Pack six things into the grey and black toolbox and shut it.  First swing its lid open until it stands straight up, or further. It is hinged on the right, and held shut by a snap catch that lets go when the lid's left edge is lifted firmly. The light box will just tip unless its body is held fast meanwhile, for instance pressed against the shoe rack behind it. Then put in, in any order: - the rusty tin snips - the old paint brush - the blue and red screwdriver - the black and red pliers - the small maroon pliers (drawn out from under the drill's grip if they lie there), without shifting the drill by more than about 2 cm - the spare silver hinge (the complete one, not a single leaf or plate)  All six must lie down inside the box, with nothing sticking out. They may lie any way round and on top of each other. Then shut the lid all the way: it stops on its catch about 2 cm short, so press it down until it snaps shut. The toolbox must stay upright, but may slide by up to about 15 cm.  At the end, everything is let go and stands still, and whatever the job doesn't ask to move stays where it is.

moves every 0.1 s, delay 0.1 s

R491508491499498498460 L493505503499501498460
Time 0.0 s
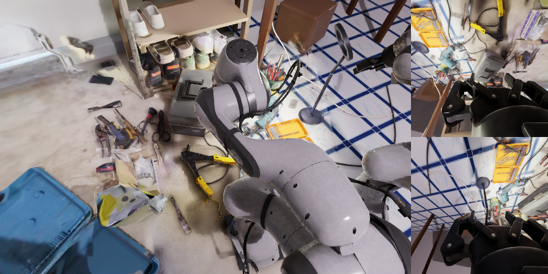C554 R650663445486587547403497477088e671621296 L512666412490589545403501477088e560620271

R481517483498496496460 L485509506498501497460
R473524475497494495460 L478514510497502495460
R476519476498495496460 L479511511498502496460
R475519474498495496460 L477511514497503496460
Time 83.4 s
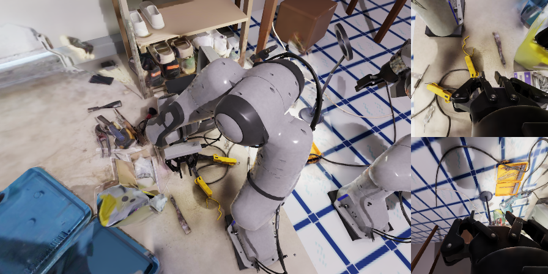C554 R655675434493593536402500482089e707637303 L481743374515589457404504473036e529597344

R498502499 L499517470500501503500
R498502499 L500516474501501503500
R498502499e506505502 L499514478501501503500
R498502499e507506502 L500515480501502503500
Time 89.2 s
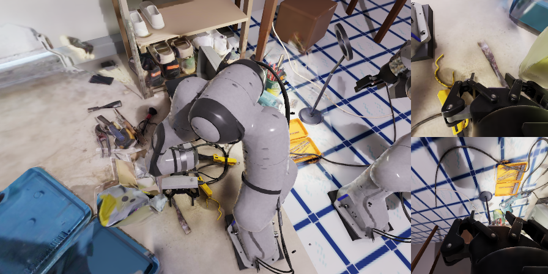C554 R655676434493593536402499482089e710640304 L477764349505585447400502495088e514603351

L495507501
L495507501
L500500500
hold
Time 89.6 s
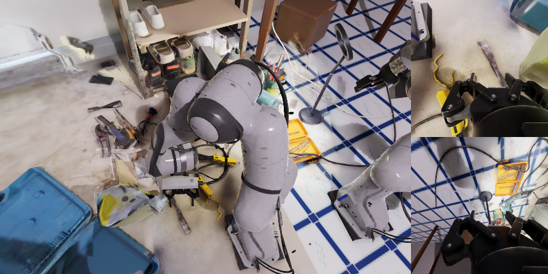C554 R655676434493593536402499482089e710640304 L477765349504585447400502495088e513603351

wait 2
L500500500500500500495
L500500501500500500495
L501500502500500500485
L503500501500500499489
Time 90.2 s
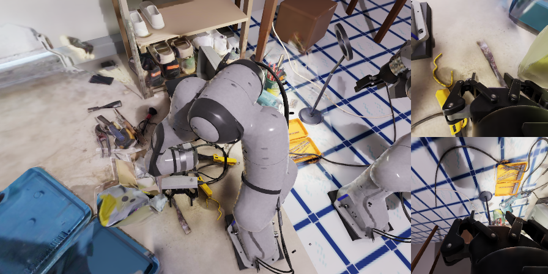C554 R654676434493593536402499482089e710640304 L476764350504585447400501495081e514603351

L504500502500500499477
L507501501499500498486
L507499502499500498474
L506501501499500498484
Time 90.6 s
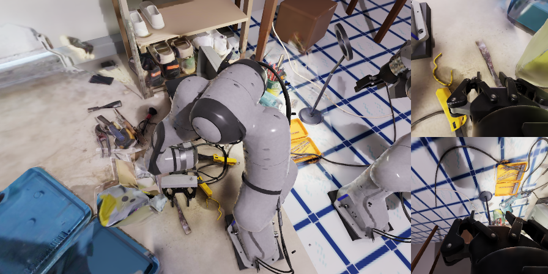C554 R654676434493593536402499482089e710640304 L475763350503585448400500495058e515603350

L505501501499500498472
L506498502500499498481e502499500
L506499502500499498479
L506500501500499498488
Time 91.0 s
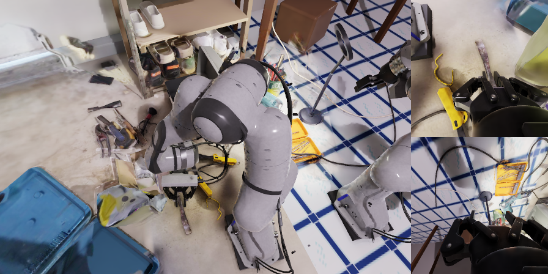C554 R654676434493593536402499482089e710640304 L476762351502585447400500496029e516602350

L505500501500499498471
L505500501500499498480
L505500502500499498480
L505500502500499498480
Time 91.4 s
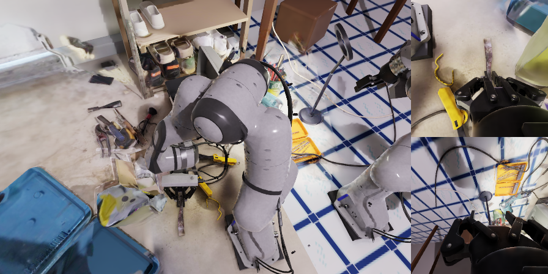C554 R654676434493593536402499482089e710640304 L476762350502585447400500496019e516602350

L505500502
L505500502
L505500502
L505500502
L505500502
L505493503
L504486504
L505473514
L505461525
L505449540
L505441550
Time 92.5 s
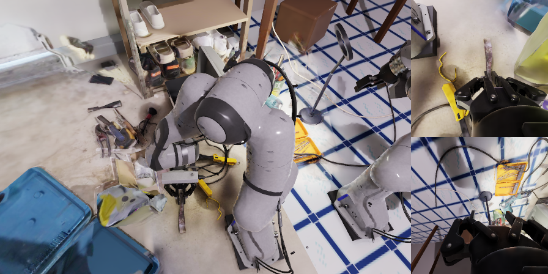C554 R654676434493593536402499482088e710640304 L476758354504585447400501494019e519601349

L507440557501500498490
L509442560502499498490
L510450556502497498490
L511458551503496498490
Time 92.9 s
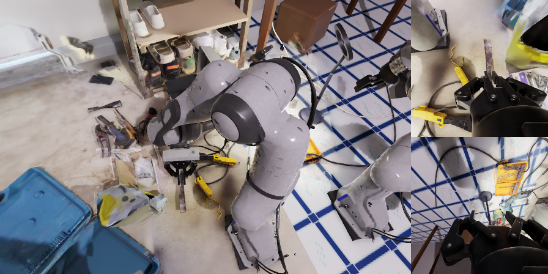C554 R654676434493593536402499482088e710640304 L477743370503586448400499493019e528597346

L511465547503496497490
L511468545503495497490
L512469545503494497490
L512470544503494498490
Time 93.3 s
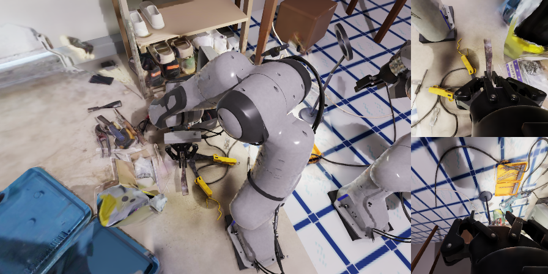C554 R654676434493593536402499482088e710640304 L478734384504588452401499490019e531596346

L511476534502495498490
L511479530501495498490
L511482526501495498490
L511483525501496497490
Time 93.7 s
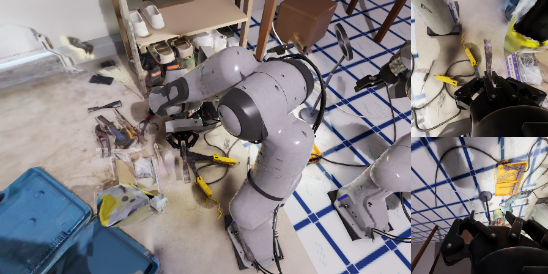C554 R654676434493593536402499482088e710640304 L479728393505589455401498486019e532596346

L511485523501496497490
L511487520500497497490
L511489518500497497490
L510490516500497497490
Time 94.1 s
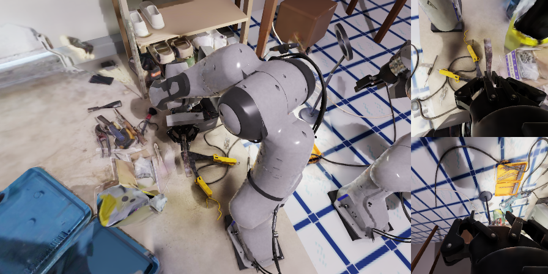C554 R654676434493593536402499482088e710640304 L480725398505590456401498484019e533596347

L510491516500497497490
L510491515500497497490
L510491515500497497490
L510493513500498496490
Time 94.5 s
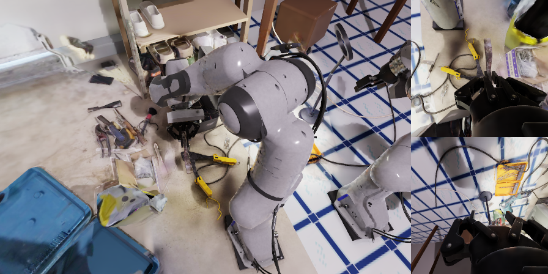C554 R654676434493593536402499482088e710640304 L480724401505590457402497482019e533597347

L510494510499498496490
L510495508499498496490
L510496507499498496490
L510496507499498497490
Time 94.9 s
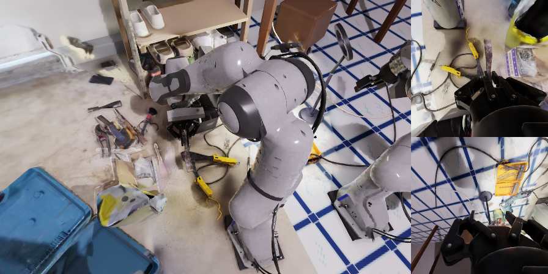C554 R654676434493593536402499482088e710640304 L480723402506590457402498482019e533597347

L510496507499499497490
L509495507499499497490
L509495507499499497490
L509495506499499497490
L509495506499499497490
L509495506499499497490
L509495506499499497490
L509495506499499497490
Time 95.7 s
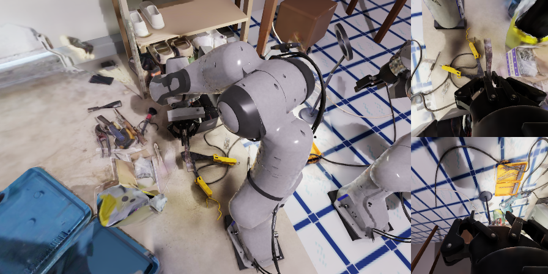C554 R654676434493593536402499482088e710640304 L480723402506590457402498482019e533597347

L507496506500499497490
L505498505
L502500502
hold
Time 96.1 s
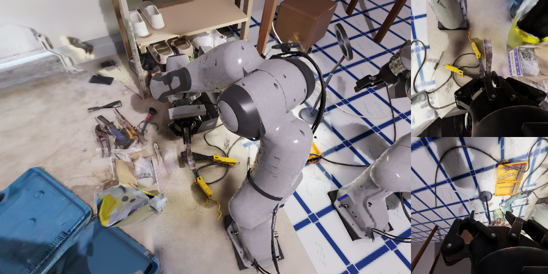C554 R654676434493593536402499482088e710640304 L482722403508590457402499481019e533597348

hold
hold
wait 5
L500499514500499500490
L502498529500498500490
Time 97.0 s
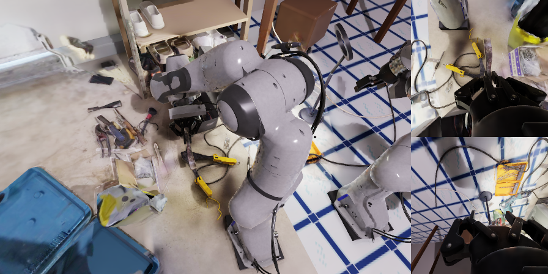C554 R654676434493593536402499482088e710640304 L482722404509590457402500480019e532597349

L503498543501497500490
L503499539
L504500542500496500490
L503501543499496501490
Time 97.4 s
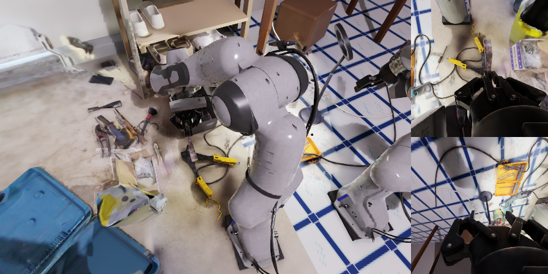C554 R654676434493593536402499482088e710640304 L483721413510591459402501479019e530599353

L503500548499495501490
L503500541499496501490
L503500542500495501490
L502500544500495501490
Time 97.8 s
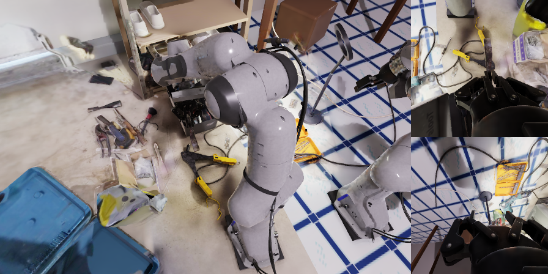C554 R654676434493593536402499482088e710640304 L484721425511591459403501476019e526602359

L502499549500495501490
L502499541500496501490
L501500543500495501490
L500501545500495501490
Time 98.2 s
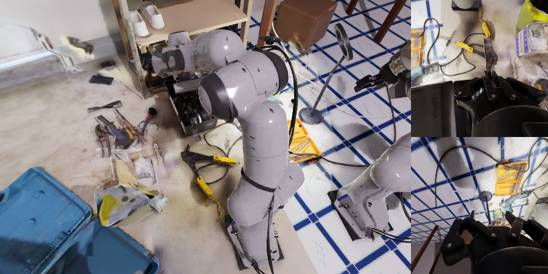C554 R654676434493593536402499482088e710640304 L485720436512591461404501474019e523605365

L499500549500494501490
L499501541500495501490
L498502543501496502490
L497502546503496502490
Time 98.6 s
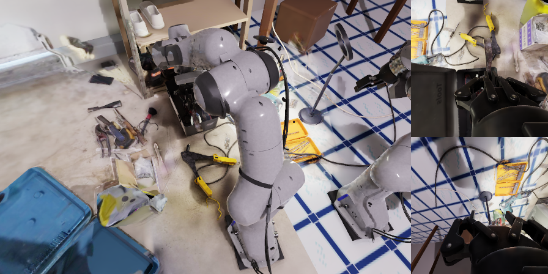C554 R654676434493593536402499482088e710640304 L485720449513591462405502470019e520611373

L496501551504496503490
L497500542503496502490
L495501543503496502490
L494502546504496502490
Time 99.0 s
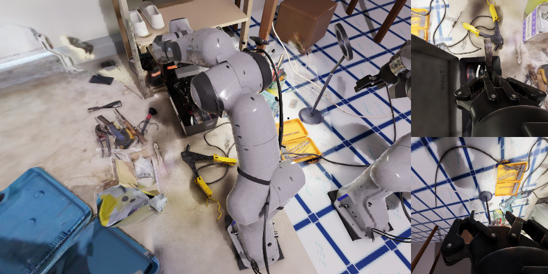C554 R655676434493593536402499483088e710640304 L485720461513593466405501468019e518617380

L492502551505496503490
L493502543504497503490
L493506543504497503490
L492510545505496503490
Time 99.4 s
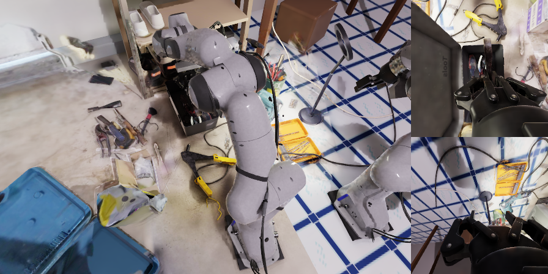C554 R655676434493593536402499483088e710640304 L483721473512595470406502467019e516624386

L490513549506496504490
L492511538504496503490
L493522529503497503490
L494533520501498503490
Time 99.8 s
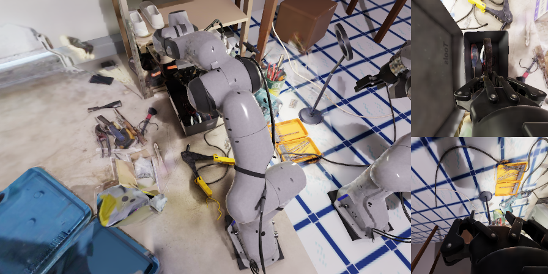C554 R655676434493593536402499483088e710640304 L482724484512596475406502465019e514632391

L494532514501498503490
L494539512501498503490
L493542510501498504490
L493533508502499504490
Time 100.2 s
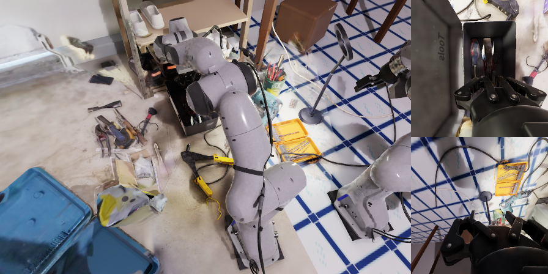C554 R655676434493593536402499483088e710640304 L482734486514596474407504464019e513638395

L493527508502499504490
L492522507502499505490
L492520506502499505490
L492521506501499505490
